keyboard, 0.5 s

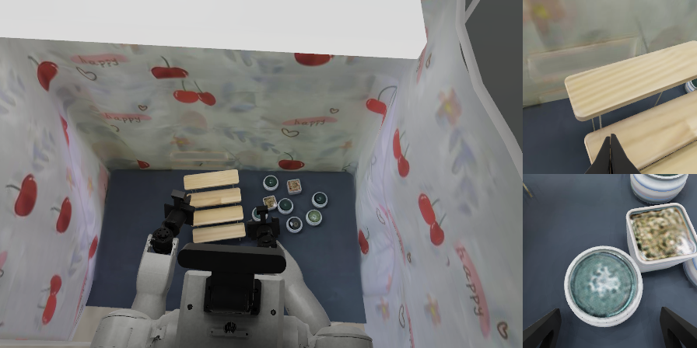R 17 1456 459, -8 71 70, 99 0 12, 77. L -244 1268 481, 25 46 85, 96 -1 -27, 1. Camera 1486, 1 91 41, 100 -1 0

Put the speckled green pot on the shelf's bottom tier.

R> f6 w21 x3 L> d15 r8 w48 k2 e7 j1 x1
